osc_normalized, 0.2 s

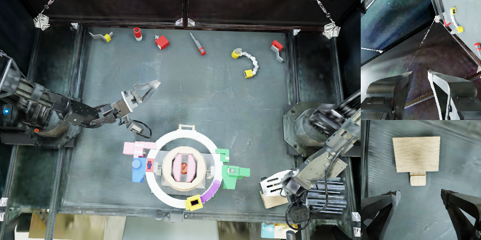R -194 -311 73, -2 1 -100, -27 96 2, 59. L 84 78 215, 50 -87 1, 43 24 -87, 22. Camera -254 -10 1008, 27 1 -96, 4 -100 0

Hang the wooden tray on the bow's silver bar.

[0.006, -0.002, -0.002, 0.001, 0.001, -0.003, -1.00, 0.001, 0.004, 0.002, 0.000, 0.000, 0.000, 0.27]
